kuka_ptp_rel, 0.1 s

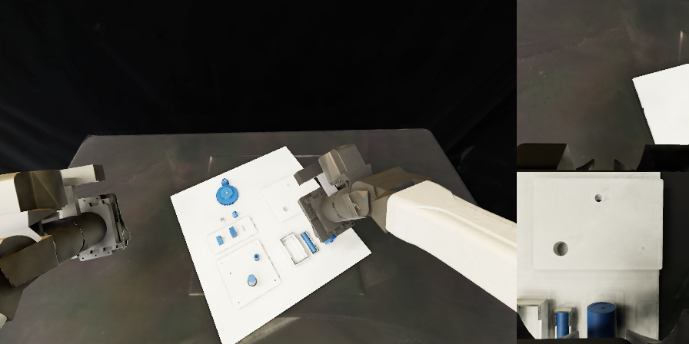R joints 17 103 71 -39 -2 -8, 340 -144 40, 30 13 -95, 43 -90 1, 52. L joints 9 81 60 -34 0 0, 329 300 113, 57 9 -82, 15 -99 0, 21. Camera 173 26 553, 56 -3 -83, -7 -100 -1

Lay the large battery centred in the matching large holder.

R: PTP_REL {A1 0.03, A2 0.12, A3 0.06, A4 -0.11, A5 0.01, A6 0.02}
R: GRIP(52.0)
L: GRIP(21.9)
